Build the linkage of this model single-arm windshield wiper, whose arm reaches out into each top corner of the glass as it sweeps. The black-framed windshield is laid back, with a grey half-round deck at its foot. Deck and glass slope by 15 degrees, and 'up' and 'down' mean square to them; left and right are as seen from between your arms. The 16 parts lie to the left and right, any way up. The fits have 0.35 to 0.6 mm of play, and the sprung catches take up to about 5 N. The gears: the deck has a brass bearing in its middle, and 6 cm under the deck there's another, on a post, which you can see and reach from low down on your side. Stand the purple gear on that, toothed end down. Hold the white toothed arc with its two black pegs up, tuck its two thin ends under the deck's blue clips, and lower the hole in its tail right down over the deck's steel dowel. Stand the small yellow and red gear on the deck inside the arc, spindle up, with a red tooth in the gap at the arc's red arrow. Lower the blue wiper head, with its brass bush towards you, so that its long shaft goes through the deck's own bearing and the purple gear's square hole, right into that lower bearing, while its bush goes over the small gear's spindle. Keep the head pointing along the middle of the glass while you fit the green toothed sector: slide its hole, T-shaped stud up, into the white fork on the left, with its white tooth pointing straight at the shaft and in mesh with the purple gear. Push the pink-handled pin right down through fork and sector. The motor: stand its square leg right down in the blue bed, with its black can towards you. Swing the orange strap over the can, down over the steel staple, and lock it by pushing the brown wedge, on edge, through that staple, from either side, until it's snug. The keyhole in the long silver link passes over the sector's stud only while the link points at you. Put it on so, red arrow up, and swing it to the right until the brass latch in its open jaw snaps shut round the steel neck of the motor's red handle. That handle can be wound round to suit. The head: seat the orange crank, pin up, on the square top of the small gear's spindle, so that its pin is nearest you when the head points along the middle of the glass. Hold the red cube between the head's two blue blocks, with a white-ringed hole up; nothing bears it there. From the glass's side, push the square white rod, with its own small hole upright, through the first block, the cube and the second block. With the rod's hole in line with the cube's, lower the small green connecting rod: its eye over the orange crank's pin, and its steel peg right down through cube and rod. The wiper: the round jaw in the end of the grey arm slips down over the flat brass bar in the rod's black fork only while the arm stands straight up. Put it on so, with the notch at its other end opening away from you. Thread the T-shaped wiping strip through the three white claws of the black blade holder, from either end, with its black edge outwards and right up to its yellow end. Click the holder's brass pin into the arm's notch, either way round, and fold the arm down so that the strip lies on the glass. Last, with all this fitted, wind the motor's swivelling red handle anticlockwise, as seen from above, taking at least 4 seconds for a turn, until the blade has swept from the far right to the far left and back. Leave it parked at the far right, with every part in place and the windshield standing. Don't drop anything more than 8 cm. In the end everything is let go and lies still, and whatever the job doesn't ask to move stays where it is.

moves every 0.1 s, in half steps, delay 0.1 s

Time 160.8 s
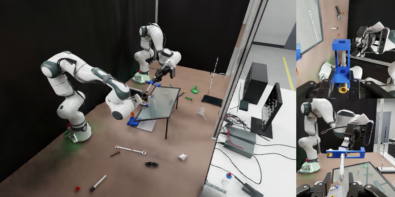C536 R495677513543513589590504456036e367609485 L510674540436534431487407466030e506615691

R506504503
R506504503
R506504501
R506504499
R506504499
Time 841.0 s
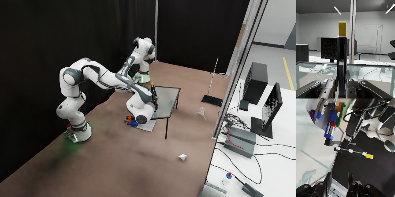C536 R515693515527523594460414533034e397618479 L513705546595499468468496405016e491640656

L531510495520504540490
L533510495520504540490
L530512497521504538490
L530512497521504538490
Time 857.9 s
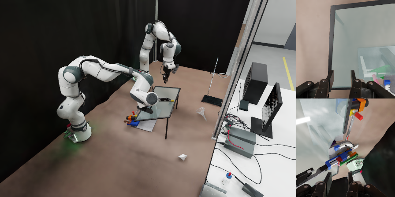C536 R500700518492561579408465517034e395616483 L543703590497600506458504409035e518616701

R495492510493486485500 L515494534492498495500e327466484
R493494509492482483500 L522490540493500491500e263482452
R489496511490478481500 L533486553493498487500
R491496511489482485500 L538482542494498483500
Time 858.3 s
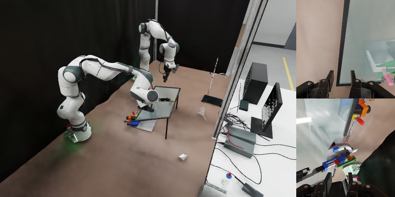C536 R498701519489564576405472510034e394616484 L542707600491599506457502410035e501611703

R491494513490478483500 L542480548492498483500
R489496513490476481500 L532476545489502489500
R489496513488472479500 L527478553487504493500
R491496511492478483500 L519476532484502497500
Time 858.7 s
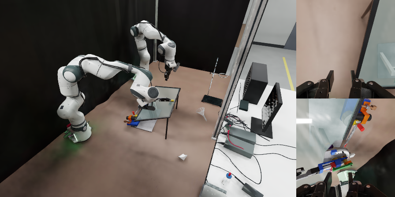C536 R496702519485569571402479500034e393615485 L548709613496599510458507410035e480611699

R491494511492478483500 L517478534484502497500
R491496511492476481500 L517480538484504497500
R489498511490472479500 L518482548484504497500
R493496511492478483500 L513478531482504496500
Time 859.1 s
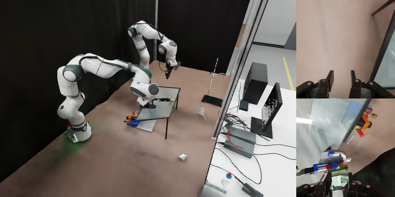C536 R493702520482572566402485489034e393615485 L551711624495599511457507410035e474612701

R491496513492478483500 L513478533482504494500
R491496513492474481500 L515478537482504494500
R489498513490470479500 L518480550484504495500
R491496511492478481500 L513478531484504495500
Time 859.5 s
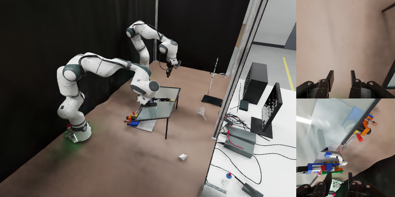C536 R491703521479576561403491477034e392614486 L554712635494599510456507410035e468613702

R491496513492476481500 L513478533482504494500
R489498511492474481500 L515480536482504494500
R485500511492470481500 L518484546482504494500e457510532
R487500511494478483500 L514480527482504494500e463508529
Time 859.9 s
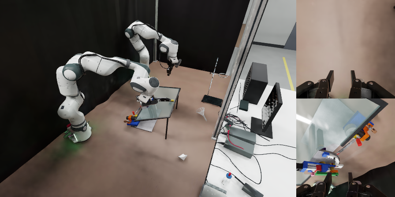C536 R490704521477580555406496465034e391614487 L557714646494599511456507411035e464614704

R483502512494472481500 L508476503482504494500
R479504514492464477500 L504474478485504493500
R472506516490454475500 L501470466485504493500
R470506517488450473500 L501470464485504493500
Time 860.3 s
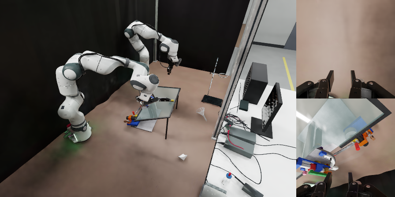C536 R487705522474583549413502451034e390614488 L558715653494599510456506410035e462614706

R468506517488450473500 L503470464484504495500
R468506515490448473500 L501474472486502495500
R469508513490448475500 L500480482490502497500
R469508513490448475500 L501490490
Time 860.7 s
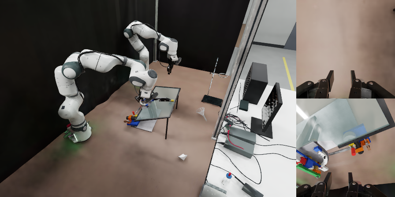C536 R484706523472589537429507430034e387613490 L558712649497600505455503411035e460615707

R469508513492448477500 L500498496
R469508513492446477500
R469508513492446477500 L500506500
R471506513492446477500 L500506500
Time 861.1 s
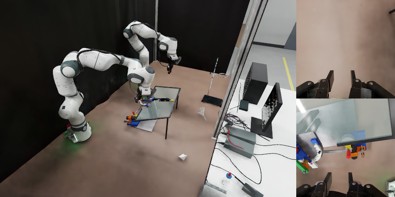C536 R480708524472593526451509413034e384612492 L558711648498600503454502411035e459615707

R471506513494444479500 L502506500
R471506513494444479500 L502504500
R477504510495460484500
R479502508495464486500
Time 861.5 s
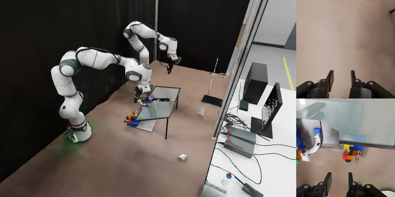C536 R476710525474595515476509403034e380611493 L558711649498600503454502411035e459615707

R481502506495464486500
R483502506497464488500
R481502510495462488500
R481504510495460488500
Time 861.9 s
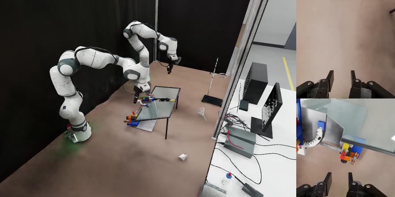C536 R474711525476597509494507400034e377610494 L558711649498600503454502411035e459615707

R481502512495462486500
R485500511497472488500
R489496507499484492500
R492494503501490494500
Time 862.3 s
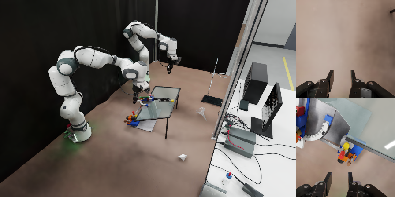C536 R472712526478598503509505401034e375610494 L558711649497600503454502411035e459615707

R496494504501494494500
R498494504501496494500
R498494504501496494500
R496494504501496494500 L500496498
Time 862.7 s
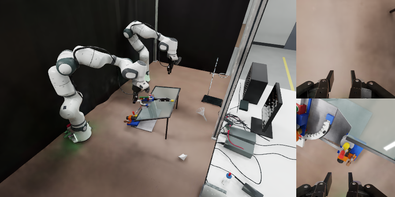C536 R472712526479598503511505401034e374610494 L558712649497600503454501411035e459615707

R496496504 L500496498
R496498504
hold
hold
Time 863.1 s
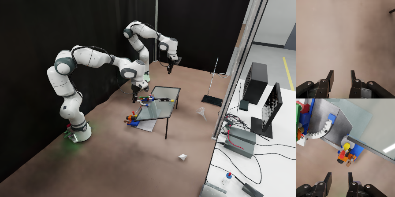C536 R471711527481598502513505401034e372610494 L558711648497600503454501411035e459615707

hold
R504502500
hold
hold
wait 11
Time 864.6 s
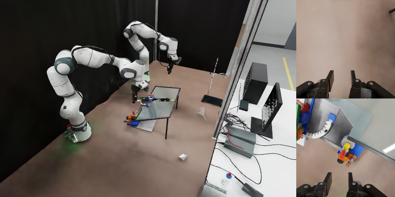C536 R471712527481598502513505401034e372610494 L558711648497600503454501411035e459615707

R496502502498484498500
R488506503496468496500
R482510504493456493500
R475512508491448491500
